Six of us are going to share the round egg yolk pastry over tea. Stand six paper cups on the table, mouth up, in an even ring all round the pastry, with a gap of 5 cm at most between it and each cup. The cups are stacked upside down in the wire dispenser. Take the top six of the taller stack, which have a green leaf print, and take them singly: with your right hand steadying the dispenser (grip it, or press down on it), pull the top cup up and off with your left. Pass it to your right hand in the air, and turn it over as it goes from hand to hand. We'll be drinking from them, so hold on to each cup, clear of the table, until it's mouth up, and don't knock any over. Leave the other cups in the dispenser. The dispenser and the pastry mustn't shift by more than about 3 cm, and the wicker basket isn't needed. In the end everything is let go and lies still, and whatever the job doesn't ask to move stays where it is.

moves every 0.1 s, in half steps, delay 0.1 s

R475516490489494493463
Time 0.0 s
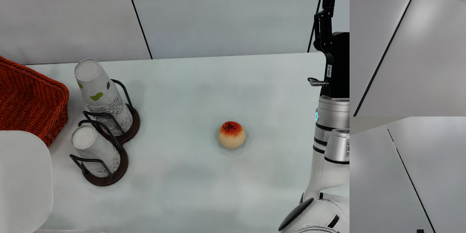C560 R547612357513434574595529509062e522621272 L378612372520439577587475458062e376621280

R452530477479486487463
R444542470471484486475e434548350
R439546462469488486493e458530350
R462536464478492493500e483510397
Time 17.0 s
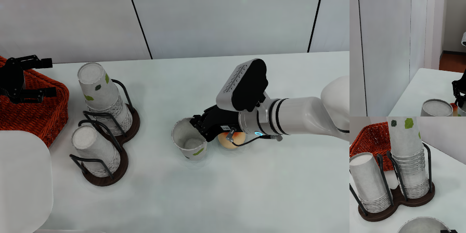C560 R482677345428561534550512586003e556594277 L420642355590534525527500404062e349604282

R498518496 L502516500
R496514496 L502514498
R498512498 L502514498
R498514498 L502512498
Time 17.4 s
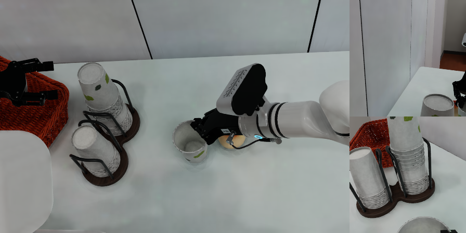C560 R481680345428561534550512586003e555597277 L420644355590534525527500404062e350604283

R498514496 L502512498
R498510496 L502510498
R498504496 L502508498
L502504498
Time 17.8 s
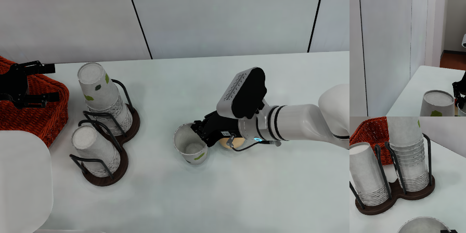C560 R482682345428561534550512586003e553598277 L420646355590534525527500404062e351605283

hold
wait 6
R500498500500500500523
R500498500500500500523
R510474497502500500517
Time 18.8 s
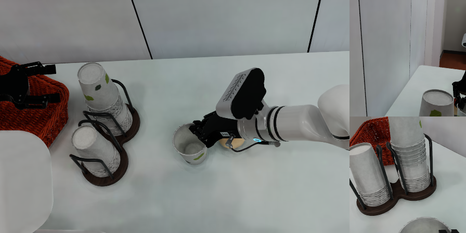C560 R481682344428561533550512586014e554598276 L420646355590534525527500404062e351605283

R518452493
R505448480506504504500
R484454467513506509500
R478468463511504509500
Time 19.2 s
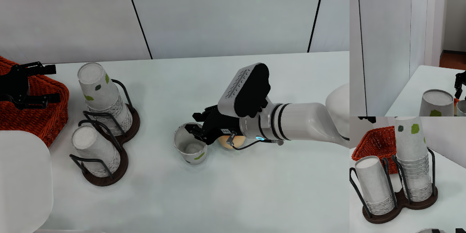C560 R479672340426556537550510586024e559595271 L420646355590534525527500404062e351605283

R470490468509506507500
R454504467511506509500
R439508458511504511500
R437508460509504511500
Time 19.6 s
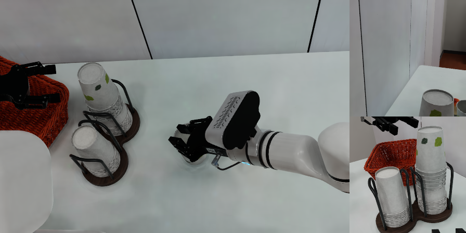C560 R471671333424548543552506585024e558601260 L420646355590534525527500404062e351605283

R437506460511504513500
R437506462511504513500
R437508458509506513500 L514504505
R437506460509506511500 L529510508
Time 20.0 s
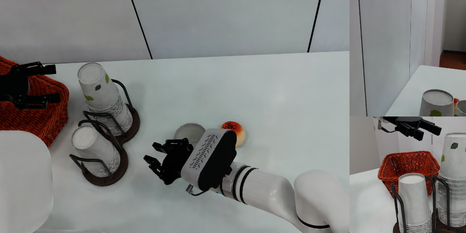C560 R460672326422540548553502585024e551611249 L420646355590534525527500404062e351605283

R437508460509506513500 L537510508
R435510480509504511500 L543508509
R438512498505504510500 L545508513
R446504508507502510500 L543506511
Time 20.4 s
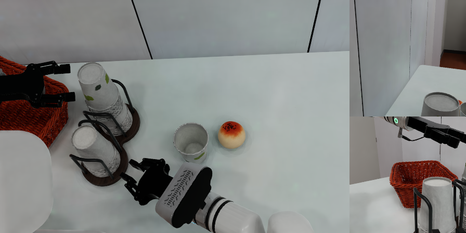C560 R448674320421531552555500583024e538619239 L427649357590535525527500404062e354607284

R458506505505502508500 L535504510
R472504502 L522500507
R478502507 L516500505
R483504511 L514500505
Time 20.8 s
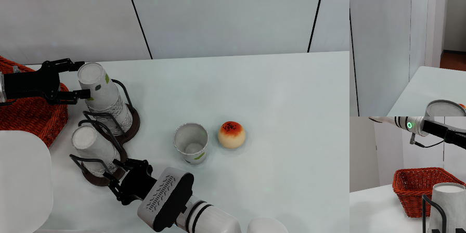C560 R440675321420526554556500583024e529623239 L433650358590535525527500404062e357608286

R483504513 L516498503
R487504511 L514498503
R489506509 L510498503
R489504509 L510500503
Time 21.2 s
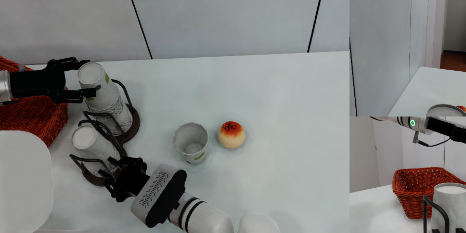C560 R437676323420526554556501583024e527624241 L436650359590534525527500404062e358609287

R489504509 L510498505
R489504509 L510498503
R494502504 L506498504
R498500502
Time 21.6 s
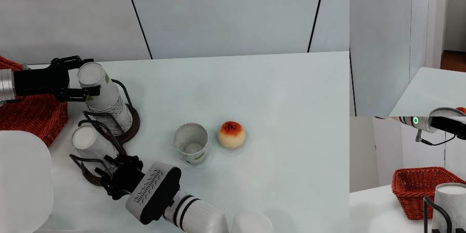C560 R435677325420526554556501583024e525625242 L438650359590534525527500404062e358609287

hold
hold
hold
R498502502502500500476 L500500502500500500460
R498502502502500500476 L502500502500500500460
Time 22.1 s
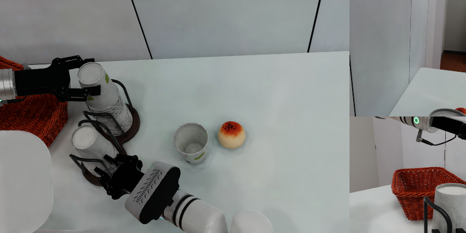C560 R435677325420526554556500583019e525625242 L438650359590534525527500404056e359609287

R496500500500500500487 L502498500500500500460
R498498500500500500495 L502498498500500500460
R498498500500500500495 L500498498502500500460
R500498500500500500495 L498502500500500500460
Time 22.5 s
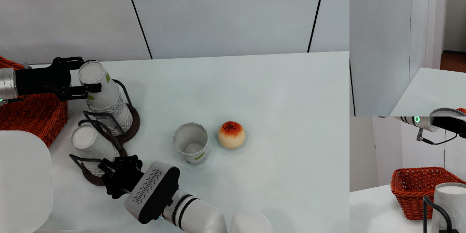C560 R435677325420526554556500583007e525625243 L438650359590534525527500404050e359609287

R500498500
R500498500
R498498500 L502478500
R498498500 L502460500
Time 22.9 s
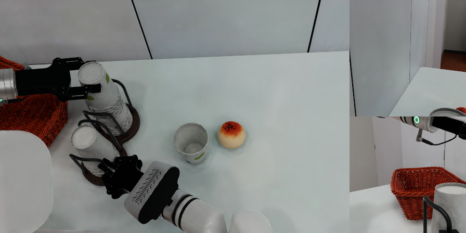C560 R435677325420526554556500583007e525625243 L438650359590535525527499404050e358608287

L496432500
R500500500 L492416501
L492404503
L492402503
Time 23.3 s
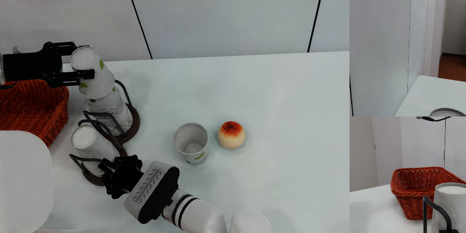C560 R435677325420526554556500583007e525625243 L439633359591534524526499404050e353604287

L494440502
L496480502
hold
hold
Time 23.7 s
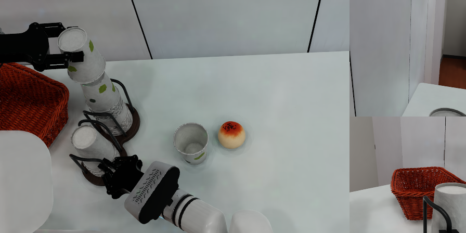C560 R435677325420526554556500583007e525625242 L439625359591534525526500404050e350600288

hold
R500498498500500500528 L498502500476490494490
R502498498500500500528 L498500500449482487490
R521492485500500502521 L498498502431474481490
R542490471500500502505 L500496502420468477490
R553472478501502510500 L500498502426470479490
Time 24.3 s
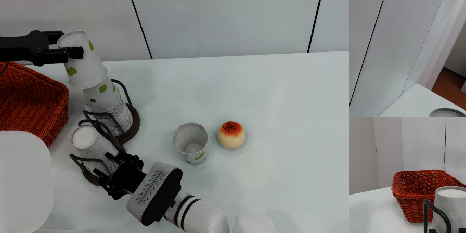C560 R437675324420525554556500583032e526624241 L438626359591534524538458418050e349599288

R554456492503502516500 L498496500437476482490
R546454501503502516500 L498498500447480486490
R531450512503502516500 L498496502449480485490
R520442527505502518500 L500496502445478484490
